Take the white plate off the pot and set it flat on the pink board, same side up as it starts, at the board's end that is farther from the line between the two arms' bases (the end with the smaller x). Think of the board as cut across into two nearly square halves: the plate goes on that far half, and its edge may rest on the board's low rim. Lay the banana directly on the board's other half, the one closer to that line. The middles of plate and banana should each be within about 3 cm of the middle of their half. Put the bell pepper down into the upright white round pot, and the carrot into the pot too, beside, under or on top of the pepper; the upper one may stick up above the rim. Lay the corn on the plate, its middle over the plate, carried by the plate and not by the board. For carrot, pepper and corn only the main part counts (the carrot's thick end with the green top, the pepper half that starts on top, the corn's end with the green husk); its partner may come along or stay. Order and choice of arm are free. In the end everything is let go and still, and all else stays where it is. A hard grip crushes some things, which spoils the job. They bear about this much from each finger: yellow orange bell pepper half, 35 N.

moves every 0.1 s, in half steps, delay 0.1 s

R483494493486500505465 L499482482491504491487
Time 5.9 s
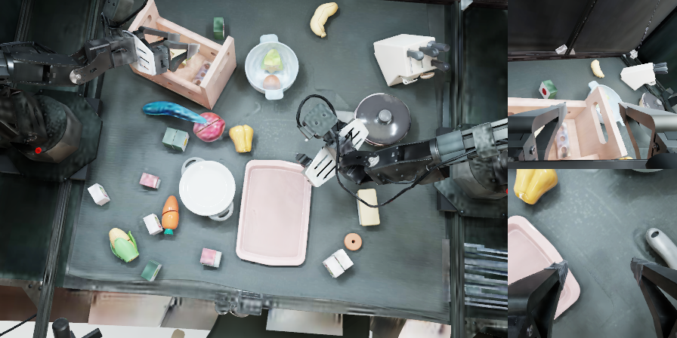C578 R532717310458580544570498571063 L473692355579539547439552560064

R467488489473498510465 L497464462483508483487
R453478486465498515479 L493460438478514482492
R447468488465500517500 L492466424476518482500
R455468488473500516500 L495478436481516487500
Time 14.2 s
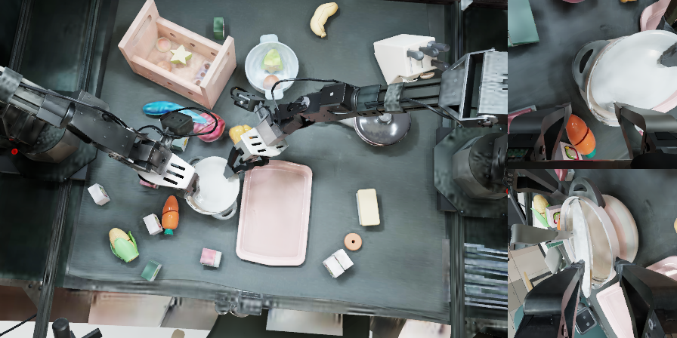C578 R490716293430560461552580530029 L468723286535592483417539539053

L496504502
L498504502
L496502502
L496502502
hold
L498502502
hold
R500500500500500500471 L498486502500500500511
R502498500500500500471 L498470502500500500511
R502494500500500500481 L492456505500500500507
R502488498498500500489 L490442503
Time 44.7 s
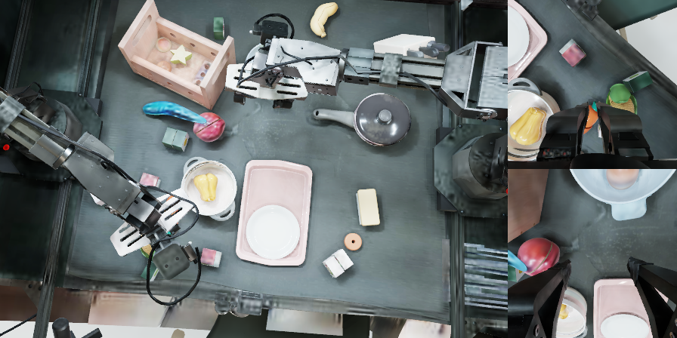C578 R507706328489599507599512490056 L463712262515597478581500558007

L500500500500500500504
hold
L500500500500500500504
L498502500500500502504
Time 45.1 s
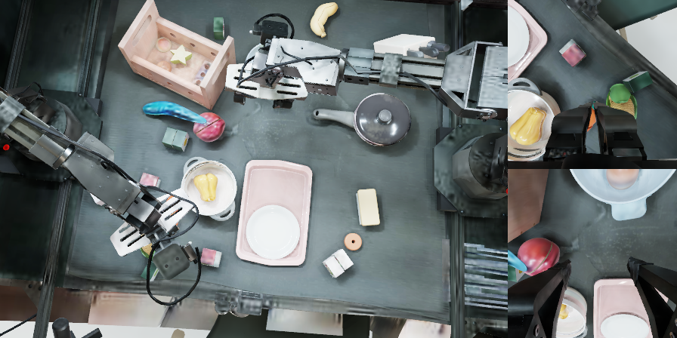C578 R507706328489599507599512490056 L463712262515597478581500558001

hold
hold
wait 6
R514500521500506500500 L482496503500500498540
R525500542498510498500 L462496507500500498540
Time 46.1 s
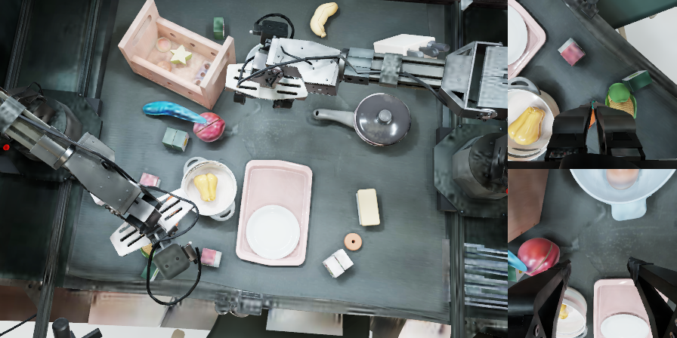C578 R507706329489599507599511490056 L463712262514597479581501558005

R539502561498514498500 L443494509500500498540
R546502571496516498500 L431492510500502500532
R546500571496516498500 L427492510500502500520
R544500569496516498500 L431494510500502500508
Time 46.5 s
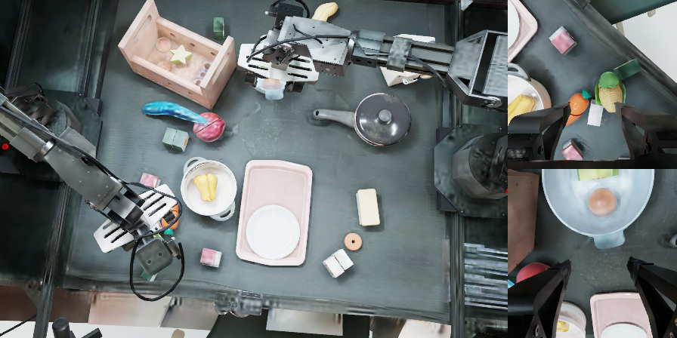C578 R513707338491599507598510482056 L456711264515597479581501559054

R543502565496516496500 L433496511
R545504565498516496500 L435498513
R532502544498510498500 L453500510
R532504544498510498500 L462502507
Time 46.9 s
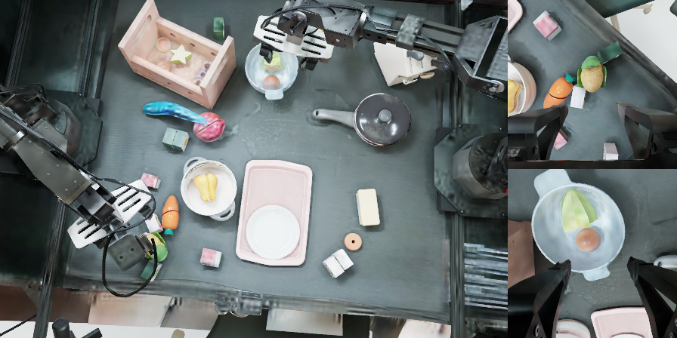C578 R521707351494600506595508470056 L445709265515596478581501559061

R534506551496512498500 L469502509
R541508563496514496500 L467504509
R532506550498512498500 L472504506
R528510548498510498500 L480504504
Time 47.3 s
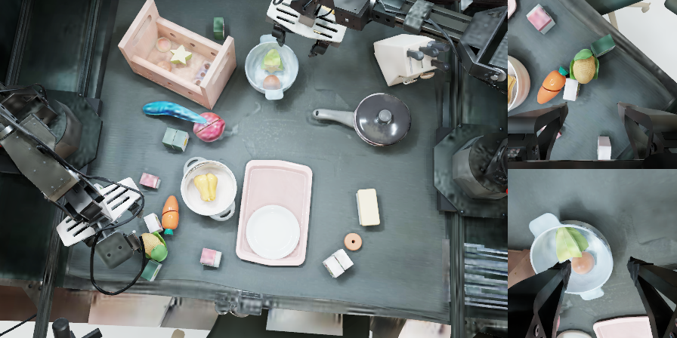C578 R528708361495600505593506463056 L441709266515596478581501559061

R528514552496510498500 L488504503
R537518565496514496500 L490504503
R528514552498512498500 L490506505
R528516550496512498500 L490504503
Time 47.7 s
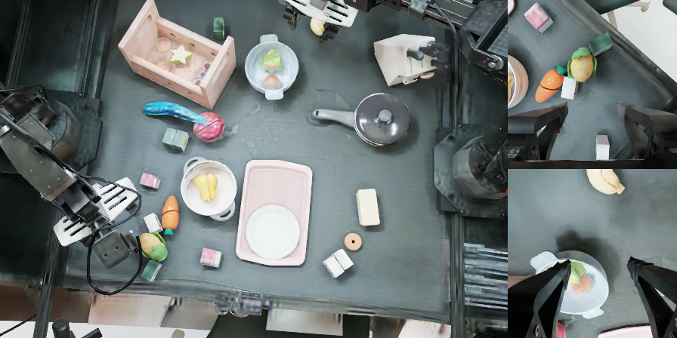C578 R535709370497600504589504455056 L440709266515596478581501558061

R527518556496512498500 L492504503
R535524565496514496500 L494502500
R528518550498512498500
R523522542498510498500
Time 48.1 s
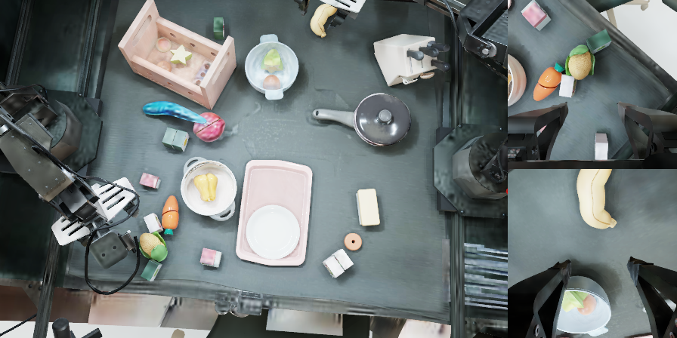C578 R540711378498600502586502449056 L439709266515597479581500558061

R519524539498508498500
R519526539498508498500
R519520537498508498500
R515518531498506498500
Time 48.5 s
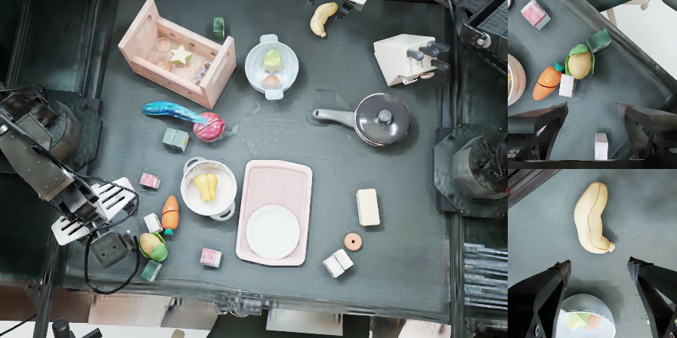C578 R545714386500600501582501443056 L438709267515597479581500558061

R508514521
R503516516
R501516514498502500500
R501520512
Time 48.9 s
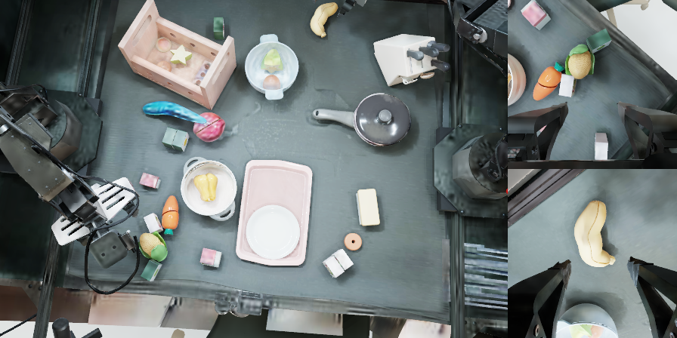C578 R547716389501600500581500441056 L438709267515597479581500558061

R503518512
R503518512500502500500
R501516510
R501514508
